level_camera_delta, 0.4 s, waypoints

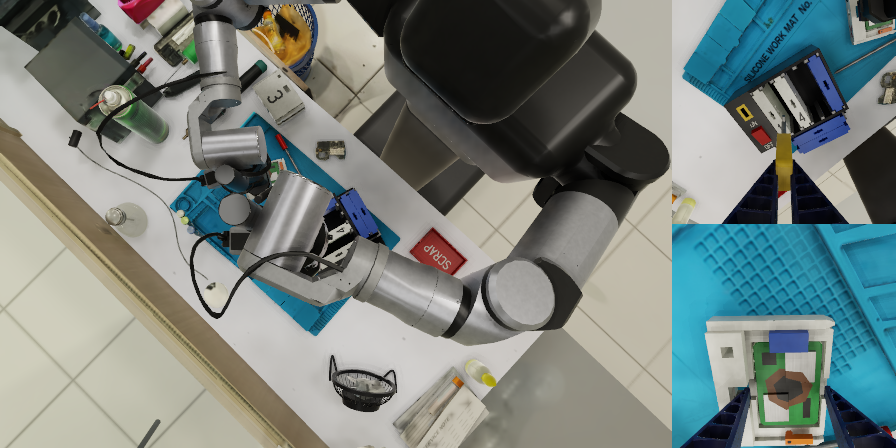R -171 1027 198, 0 100 0, -26 0 96, 57. L -44 761 27, 0 100 0, 1 0 100, 11. Camera 1051, 0 100 8, 100 0 0

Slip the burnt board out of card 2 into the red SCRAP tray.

R500503501500500500478 L499506479500500500489
